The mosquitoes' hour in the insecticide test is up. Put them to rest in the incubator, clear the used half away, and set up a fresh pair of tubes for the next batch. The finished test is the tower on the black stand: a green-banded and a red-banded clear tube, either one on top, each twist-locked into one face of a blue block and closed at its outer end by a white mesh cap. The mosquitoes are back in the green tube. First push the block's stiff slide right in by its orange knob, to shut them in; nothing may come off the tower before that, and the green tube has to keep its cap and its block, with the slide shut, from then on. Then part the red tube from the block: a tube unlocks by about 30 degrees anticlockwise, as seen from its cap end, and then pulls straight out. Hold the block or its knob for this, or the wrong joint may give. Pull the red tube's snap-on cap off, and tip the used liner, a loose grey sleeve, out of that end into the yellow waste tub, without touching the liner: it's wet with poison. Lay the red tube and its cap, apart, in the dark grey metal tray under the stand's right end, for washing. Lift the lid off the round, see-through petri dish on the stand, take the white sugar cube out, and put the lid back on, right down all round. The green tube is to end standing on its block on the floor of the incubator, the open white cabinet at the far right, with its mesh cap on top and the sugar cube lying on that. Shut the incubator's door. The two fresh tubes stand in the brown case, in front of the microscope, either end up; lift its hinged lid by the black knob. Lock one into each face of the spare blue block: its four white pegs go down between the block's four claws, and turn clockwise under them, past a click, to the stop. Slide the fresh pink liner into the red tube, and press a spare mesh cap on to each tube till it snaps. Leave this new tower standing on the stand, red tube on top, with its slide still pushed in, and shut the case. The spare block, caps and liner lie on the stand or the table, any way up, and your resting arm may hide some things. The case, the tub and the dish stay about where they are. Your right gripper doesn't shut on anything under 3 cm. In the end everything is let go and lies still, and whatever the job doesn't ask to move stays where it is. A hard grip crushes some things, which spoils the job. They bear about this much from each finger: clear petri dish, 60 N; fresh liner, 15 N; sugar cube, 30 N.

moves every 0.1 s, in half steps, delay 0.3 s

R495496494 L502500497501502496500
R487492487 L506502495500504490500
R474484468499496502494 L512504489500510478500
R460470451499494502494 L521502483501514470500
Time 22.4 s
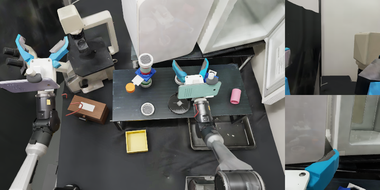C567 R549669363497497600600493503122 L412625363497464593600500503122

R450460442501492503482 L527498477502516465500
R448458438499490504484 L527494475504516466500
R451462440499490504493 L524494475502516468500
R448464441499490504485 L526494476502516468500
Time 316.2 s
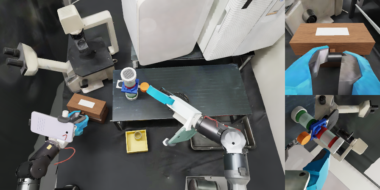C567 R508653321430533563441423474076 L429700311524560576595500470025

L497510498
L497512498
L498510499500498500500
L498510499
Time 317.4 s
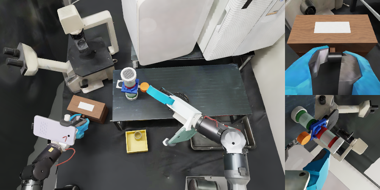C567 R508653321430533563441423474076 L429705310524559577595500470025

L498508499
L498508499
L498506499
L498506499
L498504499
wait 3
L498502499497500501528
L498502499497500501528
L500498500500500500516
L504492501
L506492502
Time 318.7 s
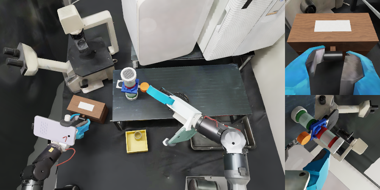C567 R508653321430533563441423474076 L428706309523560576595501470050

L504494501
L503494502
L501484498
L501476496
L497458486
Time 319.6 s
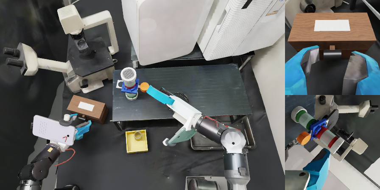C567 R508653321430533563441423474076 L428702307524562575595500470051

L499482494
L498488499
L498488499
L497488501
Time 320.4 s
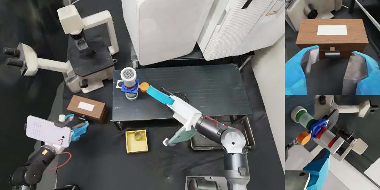C567 R508653321430533563441423474076 L427697306524562575595500470051

hold
hold
hold
hold
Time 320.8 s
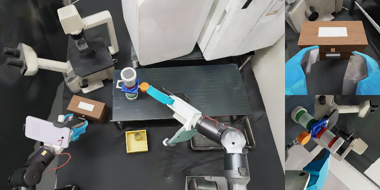C567 R508653321430533563441423474076 L427696306524561576595500470051

hold
hold
hold
hold
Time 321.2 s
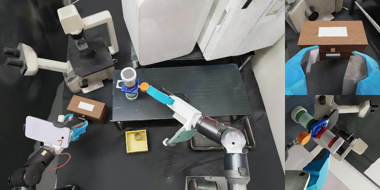C567 R508653321430533563441423474076 L427696306523561576595500470051

hold
hold
hold
hold
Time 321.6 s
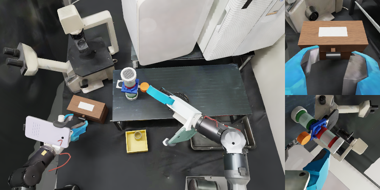C567 R508653321430533563441423474076 L427696306523561576595501470051

done
